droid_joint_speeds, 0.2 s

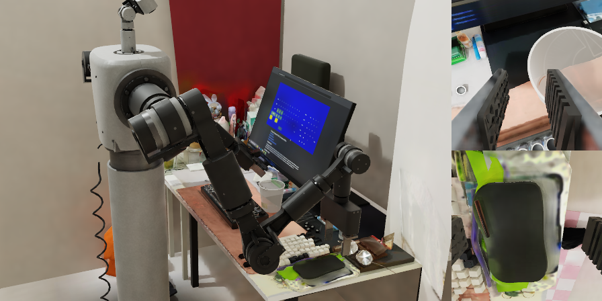R joints -70 74 101 -107 14 129 -7, 479 -438 95, 0 1 -100, 0 -100 -1, 80. L joints -87 -107 155 -114 40 90 -29, 468 54 136, 68 -21 -70, -33 -94 -4, 25. Camera -336 -1593 884, 35 87 -34, 93 -38 0

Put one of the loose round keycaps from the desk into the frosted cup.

[0.00, 0.00, 0.00, 0.00, 0.00, 0.00, 0.00, 0.00, -0.03, -0.08, -0.62, -0.01, -0.20, 0.40, -0.07, 0.69]
